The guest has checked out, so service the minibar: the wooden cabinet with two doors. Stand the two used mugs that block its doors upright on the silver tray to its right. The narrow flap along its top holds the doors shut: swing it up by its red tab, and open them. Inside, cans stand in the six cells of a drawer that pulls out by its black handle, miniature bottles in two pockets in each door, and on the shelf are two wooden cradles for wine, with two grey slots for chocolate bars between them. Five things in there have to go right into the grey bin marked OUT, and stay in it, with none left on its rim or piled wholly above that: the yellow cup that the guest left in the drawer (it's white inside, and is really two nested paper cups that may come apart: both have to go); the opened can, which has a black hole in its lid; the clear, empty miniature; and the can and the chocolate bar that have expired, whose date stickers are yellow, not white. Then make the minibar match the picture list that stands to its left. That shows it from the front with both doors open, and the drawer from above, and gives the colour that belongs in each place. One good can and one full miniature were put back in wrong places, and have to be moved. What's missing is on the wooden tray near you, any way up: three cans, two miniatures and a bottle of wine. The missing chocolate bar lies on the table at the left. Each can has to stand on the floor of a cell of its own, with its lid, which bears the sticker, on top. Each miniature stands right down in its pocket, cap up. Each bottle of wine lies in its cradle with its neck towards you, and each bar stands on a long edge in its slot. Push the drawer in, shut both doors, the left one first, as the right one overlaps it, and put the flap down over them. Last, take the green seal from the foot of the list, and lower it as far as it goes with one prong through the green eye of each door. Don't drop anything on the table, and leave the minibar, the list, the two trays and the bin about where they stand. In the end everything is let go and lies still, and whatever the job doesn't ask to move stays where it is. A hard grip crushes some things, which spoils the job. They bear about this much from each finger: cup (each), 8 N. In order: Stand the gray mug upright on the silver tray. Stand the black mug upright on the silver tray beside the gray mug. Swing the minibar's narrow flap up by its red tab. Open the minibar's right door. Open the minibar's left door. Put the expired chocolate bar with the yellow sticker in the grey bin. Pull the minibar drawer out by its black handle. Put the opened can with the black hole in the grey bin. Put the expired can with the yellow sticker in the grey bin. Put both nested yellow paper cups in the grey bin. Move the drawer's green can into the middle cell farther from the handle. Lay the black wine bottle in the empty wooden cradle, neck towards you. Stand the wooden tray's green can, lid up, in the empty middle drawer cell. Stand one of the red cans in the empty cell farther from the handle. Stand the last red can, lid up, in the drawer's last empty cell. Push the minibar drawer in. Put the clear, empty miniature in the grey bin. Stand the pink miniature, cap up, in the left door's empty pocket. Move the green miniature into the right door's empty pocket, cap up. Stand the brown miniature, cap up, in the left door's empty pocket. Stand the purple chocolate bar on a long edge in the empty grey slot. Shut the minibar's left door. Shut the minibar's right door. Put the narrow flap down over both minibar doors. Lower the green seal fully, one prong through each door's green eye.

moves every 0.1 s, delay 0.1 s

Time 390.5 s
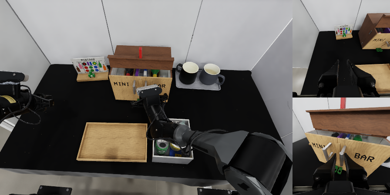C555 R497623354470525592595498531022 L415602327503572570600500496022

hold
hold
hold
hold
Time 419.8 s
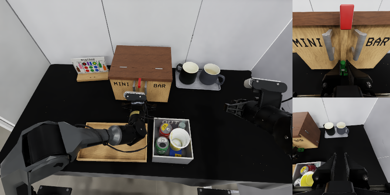C555 R575602321506569572599502490024 L494637354507533594600498493013

L498510500
L498510500
L498510500
L499509500
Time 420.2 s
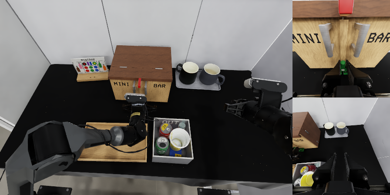C555 R575602321506569572599502490024 L494639354506532594600498494013

L498507500
L498505500
L498504500
L498504500
L498504500
L498504500
L498504500
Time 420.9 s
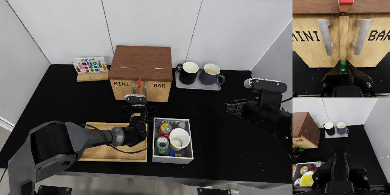C555 R575602321506569572599502490024 L494640354506532595600498494013

L498504500
L499504500
L499504500
L499503500
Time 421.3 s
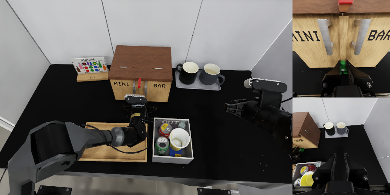C555 R575602321506569572599502490024 L494640354507532595600499494013

L499503500
L499503499
L500503499
L500503499
L500503500
L499503500
L500503499
L500503499
L500502499
L500502500
L500502500
L500502500
L500502499
hold
L500502500500500501514
hold
L500500500500499500496
L500494500501499499490
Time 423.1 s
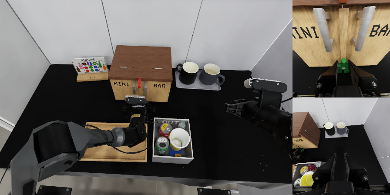C555 R575602321506569572599502490024 L494642354506533594600500494023

L500494500501499499494
L500494500
L500494500
L500495500
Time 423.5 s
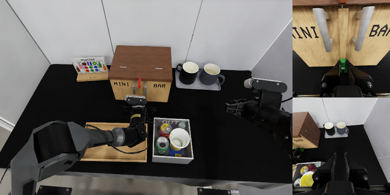C555 R575602321506569572599502490024 L494642354506533594600500494015

L500495501501500499520
L500495501501500499520
L501496500501500500511
L501496500
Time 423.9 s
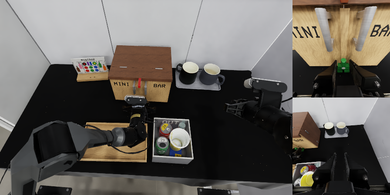C555 R575602321506569572599502490024 L493642354505533594600499495035

L501496501
L501496501
L501485491
L501474482
L501470472497504497500
L499473468493507495500
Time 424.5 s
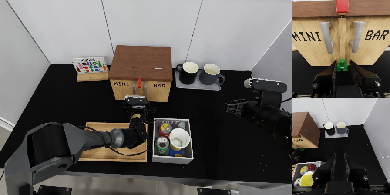C555 R575602321506569572599502490024 L494638350507533594600499493035

L498477470490510491500
L500480473489513489500
L499473478491515486500
L497465483493516484500
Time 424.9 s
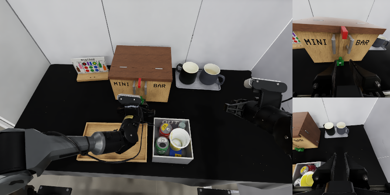C555 R575602321506569572599502490024 L494628341520540589598488483035

L491452491497516484500
L486444496501516484500
L479440504505514487500
L474440510508512490500
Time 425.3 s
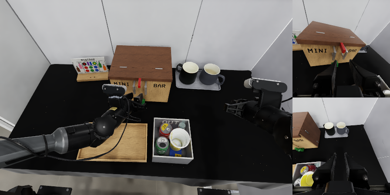C555 R575602321506569572599502490024 L490612339542537583590469468035

L463447512507509496500
L454455510506508501500
L453471505502506506500
L455484500499503508500
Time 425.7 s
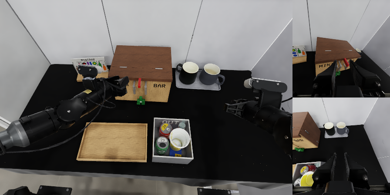C555 R575602321506569572599502490024 L477595344551528581585467458035

L457492497497502510500
L470496497497501507500
L470501495495498508500
L465503494494496509500
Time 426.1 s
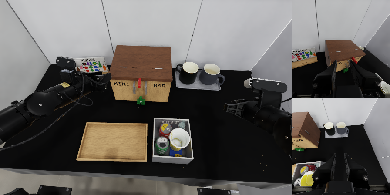C555 R575602321506569572599502490024 L464592344550535579586474457035

L458504492493495510500
L466502494495496508500
L468504492495495507500
L465506490494494507500
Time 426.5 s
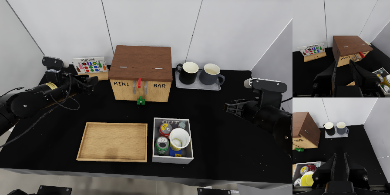C555 R575602321506569572599502490024 L452594342543545579590480462035

L459508488492492509500
L467508490493493507500
L468510488492492507500
L464511486492491507500
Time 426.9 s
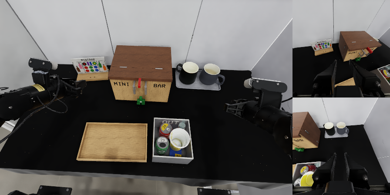C555 R575602321506569572599502490024 L442596339533553578594486470035

L459512483491490508500
L468510487493492506500
L470510486493492506500
L471510485493492505500
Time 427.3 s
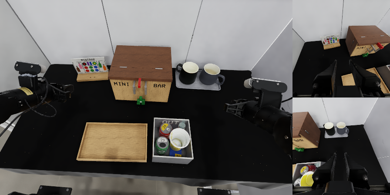C555 R575602321506569572599502490024 L431598335522561576597491479035

L471510484492491505500
L474510486493492505500
L479508488494493504500
L482507490496494503500
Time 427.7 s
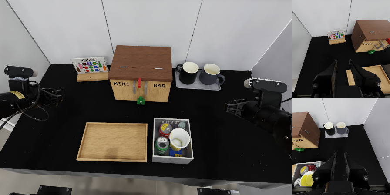C555 R575602321506569572599502490024 L423600331513567573599496487035

L485506491496495502500
L487505492497496502500
L488505493497496502500
L489504493497496502500
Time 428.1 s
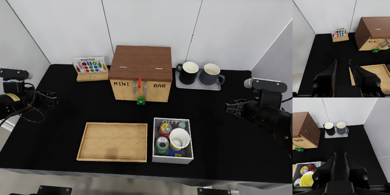C555 R575602321506569572599502490024 L419601329508569572600498491035

L489504493497496501500
L489505493497496501500
L492504495498497501500
L495503497
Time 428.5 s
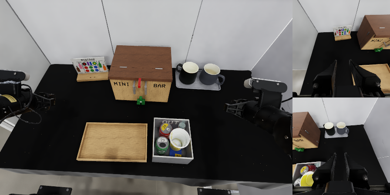C555 R575602321506569572599502490024 L416601327505571571600499494035

L497503498
L497503498
L497502498
L497502498
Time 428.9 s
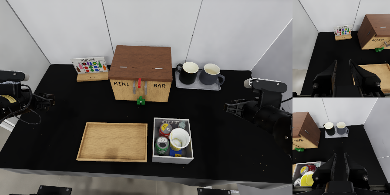C555 R575602321506569572599502490024 L416601327504571570600500494035

L498502498
L499502499
hold
hold
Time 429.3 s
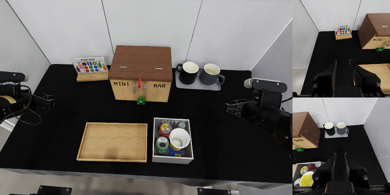C555 R575602321506569572599502490024 L415602326503571570600500496035

hold
hold
hold
hold
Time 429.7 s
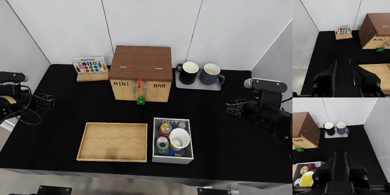C555 R575602321506569572599502490024 L415602326503571570600500496035

hold
hold
hold
hold
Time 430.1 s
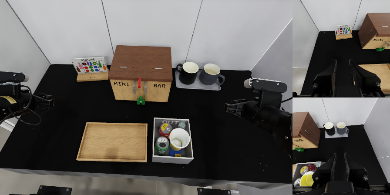C555 R575602321506569572599502490024 L415602326503571570600500496035

hold
hold
hold
hold
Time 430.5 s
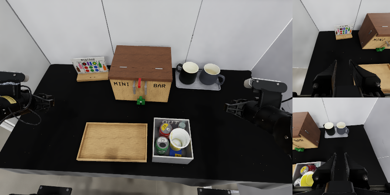C555 R575602321506569572599502490024 L415602326503571570600500496035

done
